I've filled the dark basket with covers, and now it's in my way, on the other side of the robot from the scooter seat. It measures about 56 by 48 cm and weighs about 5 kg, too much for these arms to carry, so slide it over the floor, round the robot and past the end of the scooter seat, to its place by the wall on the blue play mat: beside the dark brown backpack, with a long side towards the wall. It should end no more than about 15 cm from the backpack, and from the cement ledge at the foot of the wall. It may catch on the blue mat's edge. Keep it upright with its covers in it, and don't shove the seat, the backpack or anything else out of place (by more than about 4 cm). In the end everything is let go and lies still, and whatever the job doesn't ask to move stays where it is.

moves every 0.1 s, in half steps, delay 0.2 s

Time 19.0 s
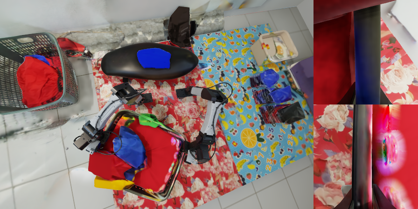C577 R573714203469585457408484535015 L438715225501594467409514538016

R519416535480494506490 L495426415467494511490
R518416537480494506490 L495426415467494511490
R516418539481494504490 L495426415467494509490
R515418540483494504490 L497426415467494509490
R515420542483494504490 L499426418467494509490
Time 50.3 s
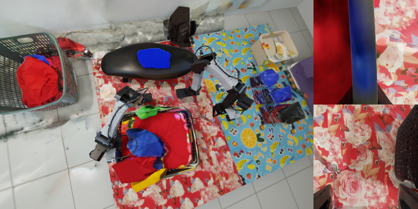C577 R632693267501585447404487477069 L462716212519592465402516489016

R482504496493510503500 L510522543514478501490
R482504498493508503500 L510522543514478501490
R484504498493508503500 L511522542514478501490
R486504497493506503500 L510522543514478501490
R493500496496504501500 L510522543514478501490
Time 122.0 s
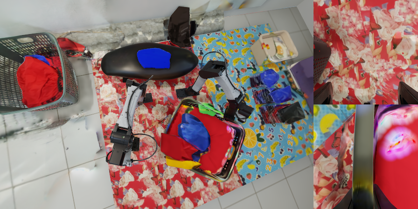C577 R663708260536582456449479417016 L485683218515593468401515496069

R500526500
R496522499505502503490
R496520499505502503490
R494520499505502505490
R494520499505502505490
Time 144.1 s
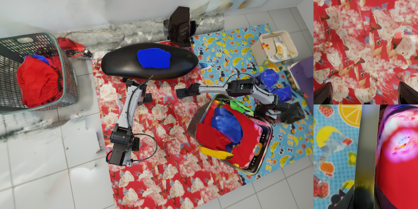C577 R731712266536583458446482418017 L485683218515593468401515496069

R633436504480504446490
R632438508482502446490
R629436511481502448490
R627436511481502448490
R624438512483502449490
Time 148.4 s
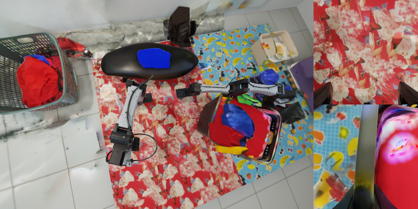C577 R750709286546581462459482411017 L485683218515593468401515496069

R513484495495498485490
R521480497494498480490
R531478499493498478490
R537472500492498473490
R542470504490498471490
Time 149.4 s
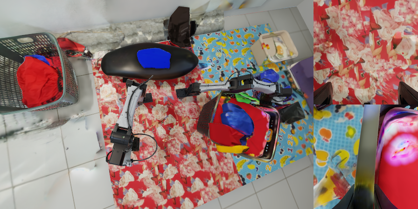C577 R748710291550579465464483408017 L485683218515593468401515496069

R541446520495494470490
R540444524495494470490
R540442530497492470490
R541440534496490472490
R540438540498490473490
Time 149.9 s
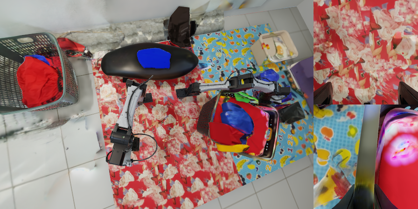C577 R748712293551579465465482408017 L485683218515593468401515496069

R541438546498488473490
R541438555498486473490
R541438563498484473490
R541436569500482473490
R542434574500482471490
R542432577503480470490
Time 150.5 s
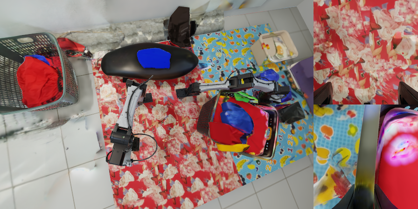C577 R748712295550579464466480408017 L485683218515593468401515496069

R542432584503478470490
R543430588503478470490
R543424590505476468490
R542422592505476468490
R541422596505474468490
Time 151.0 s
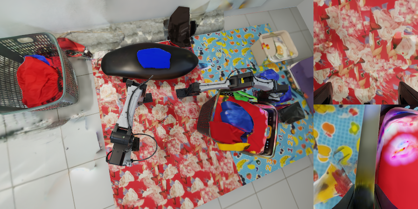C577 R748714298550579464468478408017 L485683218515593468401515496069

R540422600507474469490
R542422602508474467490
R542422604508476467490
R540422602508476467490
R542422602508478467490
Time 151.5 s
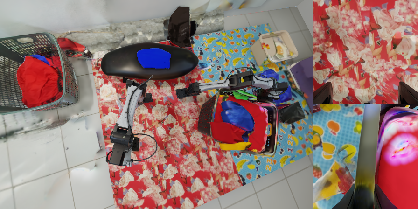C577 R748714302550579466472477407017 L485683218515593468401515496069

R540422600508478467490
R541422598510480465490
R539422595510480465490
R539422595510482465490
R539422595510482465490
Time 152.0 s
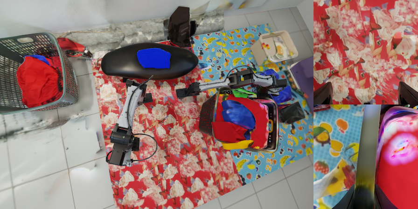C577 R748714308552579468477477405017 L485683218515593468401515496069

R539422595510482465490
R539422597512482466490
R537422597512484466490
R537422597512484464490
R537422597512484464490
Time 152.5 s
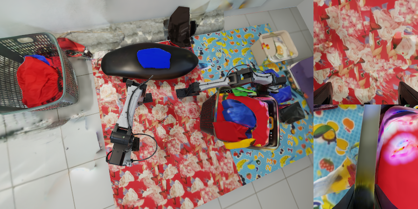C577 R748714313553580470481476405017 L485683218515593468401515496069

R537422597512484464490
R537424597514486464490
R537422597514486464490
R537422597514486464490
R537422597514488464490
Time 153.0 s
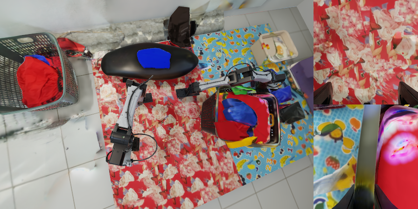C577 R748714319553580472486476404017 L485683218515593468401515496069

R535424596514488464490
R535424596514488464490
R536424594516488465490
R536424594516490465490
R534424592516490465490
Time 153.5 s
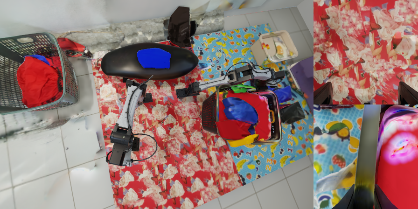C577 R748714325554580474490476403017 L485683218515593468401515496069

R534424592516490465490
R537420570517492463490
R539418552517494463490
R540416542517496463490
R539414534517496463490
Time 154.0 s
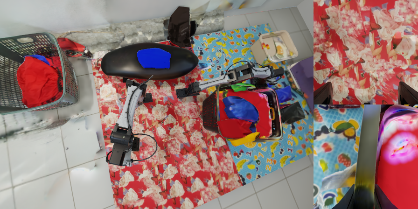C577 R747714329555580476494476403017 L485683218515593468401515496069

R540414530517496463490
R542412524517496463490
R541410518517496463490
R542408514517496463490
R541408510517496463490
R543408510516496465490
R542410512514496464490
R541414516514496464490
R543418518514496464490
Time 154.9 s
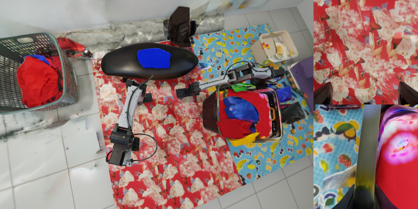C577 R747713328555580478494477403017 L485683218515593468401515496069

R543420518512496466490
R543420518512496466490
R543420518512496466490
R543420518512496466490
R543422518512496466490
R543422520510496465490
R543424520510496465490
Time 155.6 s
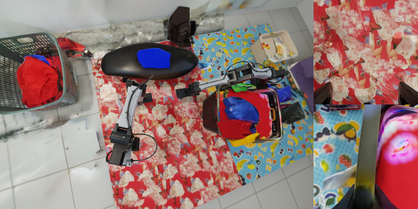C577 R747712328556580479494478403017 L485683218515593468401515496069

R543424520510496465490
R543426520510496465490
R542426522510496465490
R542426522510498467490
R542426522508498467490
R542426522508498467490
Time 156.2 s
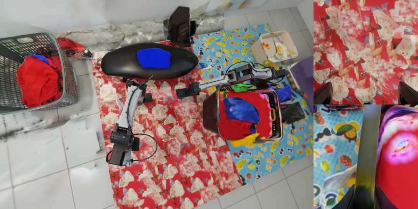C577 R747711327556580479494479402017 L485683218515593468401515496069

R542426522508498467490
R542426522508498467490
R542426522508498467490
R500500500500500500490
hold
R502500511
R499502520
R499504531
R499508539
R497510547
R498510555
R501510560
R506510563501502494490
R510510564502504490490
R516508565503504488490
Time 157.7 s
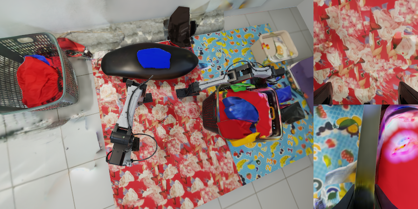C577 R745713330553583480496478402017 L485683218515593468401515496069

R520508566503506486490
R523508567504508484490
R528506558504508482490
R528506550504510482490
R529506544504512482490
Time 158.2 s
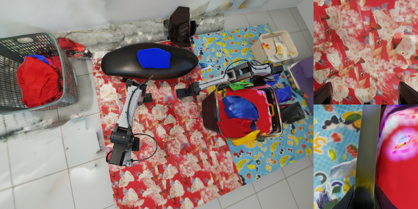C577 R743714336551584481500478402017 L485683218515593468401515496069

R530506538504512482490
R530506538504512482490
R530506538502512482490
R534498541505512479490
R539492546505510477490
R542486549506508473490
R545478554509508471490
R550472557510506467490
R553466562510504465490
R557460565511504463490
R562454568513502460490
R566446571514500458490
R570440572515500454490
R573432573515500452490
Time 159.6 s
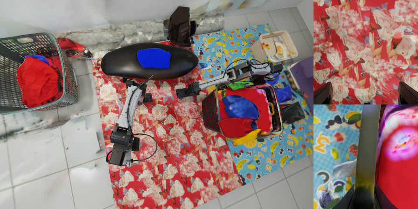C577 R742714338551584482501478402017 L485683218515593468401515496069

R577426573516500450490
R579422576517498446490
R582418579517498444490
R583418583517496444490
R584418587516496442490
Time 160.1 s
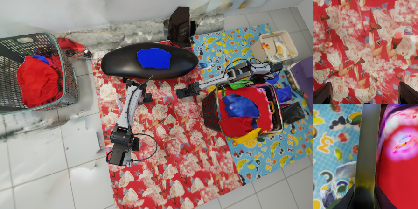C577 R742714340552584484503479402017 L485683218515593468401515496069

R584418589516496440490
R585418592516496440490
R587418584516496440490
R588418582516498440490
R588418580516498440490
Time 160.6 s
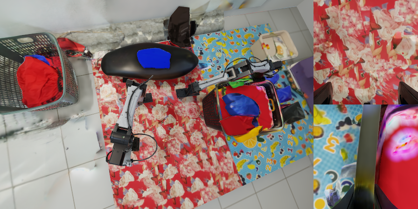C577 R742714344552584486506480402017 L485683218515593468401515496069

R590418580516498440490
R590418582516498440490
R591418579518500441490
R590418582518498441490
R591416577518500441490
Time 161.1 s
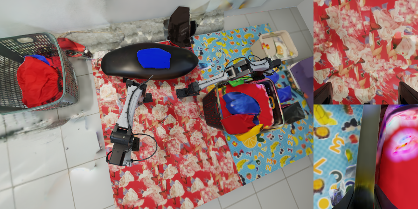C577 R742713349553584488509480402017 L485683218515593468401515496069

R592416581517500442490
R593416577517500442490
R594416573517500442490
R593420577517500442490
R592424583517500442490
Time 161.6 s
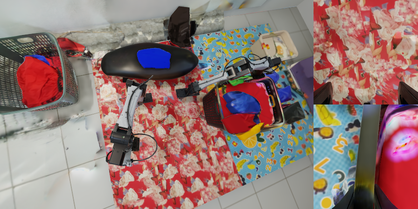C577 R742713351554583489510480402017 L485683218515593468401515496069

R593424587517498444490
R594424583517500444490
R593426585517500444490
R593434587515500444490
R591442587513502445490
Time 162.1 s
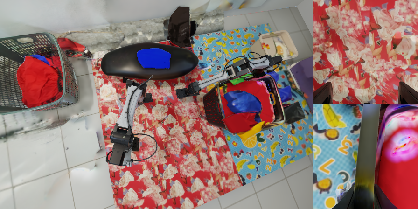C577 R741710355555583492513482403017 L485683218515593468401515496069

R592444581512504447490
R595444576512506447490
R594446571512508447490
R590452570512508449490
R588454570512510449490
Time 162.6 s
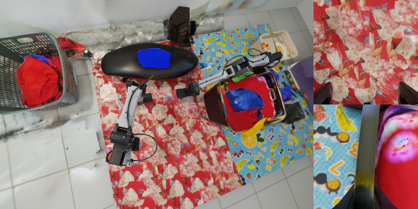C577 R741708363557582497519484403017 L485683218515593468401515496069

R588454570511510451490
R586456571511510451490
R584456573511510451490
R581458576511510451490
R581456576513510452490
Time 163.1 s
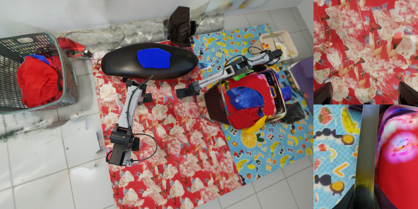C577 R742708367557582499521484404017 L485683218515593468401515496069

R578456578513510452490
R577458575513510452490
R577458575513510452490
R577458575515510454490
R577458573515510454490
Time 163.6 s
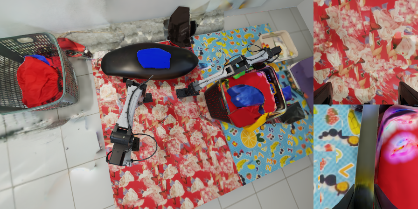C577 R741708373558582501524484404017 L485683218515593468401515496069

R575460575515510454490
R571462574515510454490
R571462576515510454490
R570462578515510454490
R570462578515510454490
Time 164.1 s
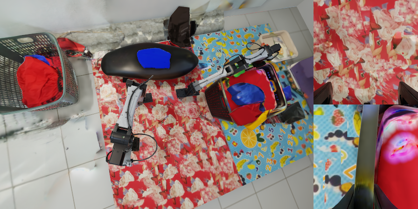C577 R741707378558581502527484405017 L485683218515593468401515496069

R568462577515510454490
R566462579515510454490
R566462577515510454490
R564462577515512454490
R564464577514512456490
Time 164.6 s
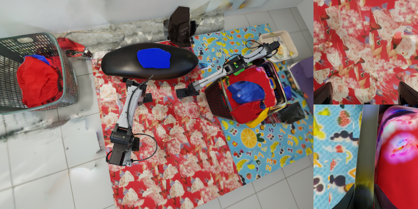C577 R740707383558581504529484406017 L485683218515593468401515496069

R564464577516512457490
R567462555516512457490
R570460535514514456490
R573458523514516456490
R576458516514516456490
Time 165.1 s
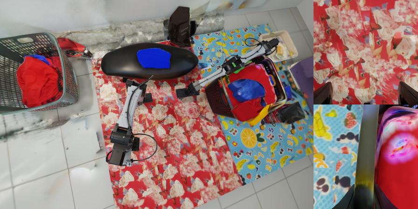C577 R740707388558581506532484407017 L485683218515593468401515496069

R574454507514516458490
R572442492514516458490
R572436482515516460490
R571432476515516460490
R573428468513516462490
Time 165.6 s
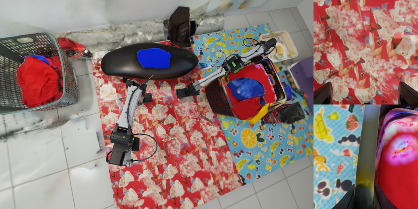C577 R741710391560580506532483407018 L485683218515593468401515496069

R573428470513516462490
R571428469513516462490
R570428473513516462490
R570428473513516462490
R570428471513516462490
R570428471513516462490
R567428475513516462490
R566432480513514462490
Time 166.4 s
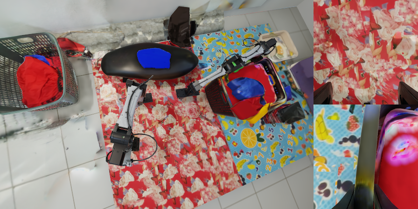C577 R741710391560580507532484407018 L485683218515593468401515496069

R565436484511514463490
R562442490509514463490
R559448495508512465490
R555452501506512466490
R553452502505512468490
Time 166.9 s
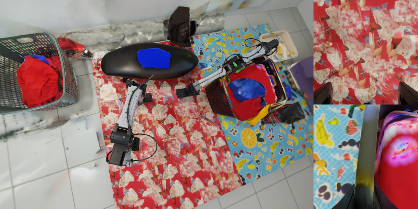C577 R743707389562578509531486406018 L485683218515593468401515496069

R551454504507510469490
R548456505509510471490
R545458508508508473490
R543460510510506474490
R540462513510506476490
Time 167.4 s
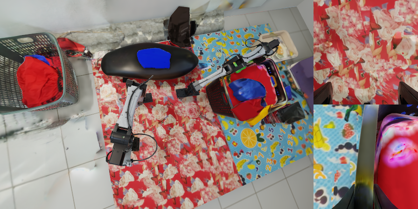C577 R744706387565576507528484405017 L485683218515593468401515496069

R536470521510504476490
R534472522511502478490
R533476526513500480490
R531476528513498480490
R531476528513498480490
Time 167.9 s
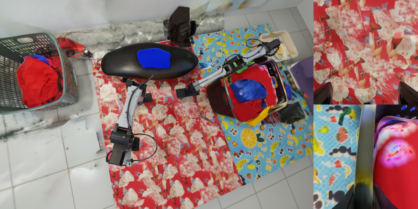C577 R746704385567574503525481405017 L485683218515593468401515496069

R531476528513498480490
R531476528513498480490
R531476528513498480490
R531476526513498480490
R531476524513500480490
R532474522513500480490
R532474522513500480490
R500500500500500500490
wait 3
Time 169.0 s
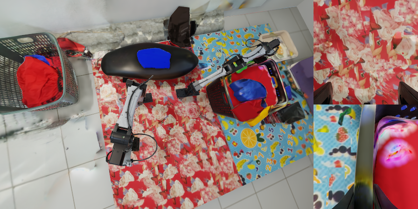C577 R746704386567574503525481405017 L485683218515593468401515496069

R496498509502498499490
R492498519502494499490
R489498522503492497490
R486490524507490497490
R485480521511488498490
R485472521513488499490
R482470525513486499490
R481470530513484499490
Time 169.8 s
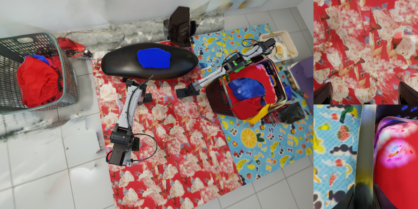C577 R744708389568573501526477406017 L485683218515593468401515496069

R477470538515482499490
R476468542515480499490
R475466546516480500490
R475466547516478500490
R471464553516476500490
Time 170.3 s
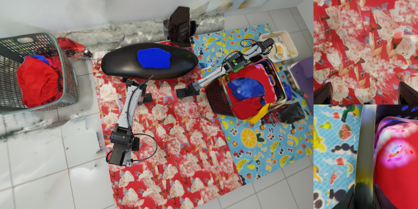C577 R742709391569573502527477407017 L485683218515593468401515496069

R469464561518476500490
R467462564519474498490
R465460570521472499490
R462458573523470499490
R463454578523468499490
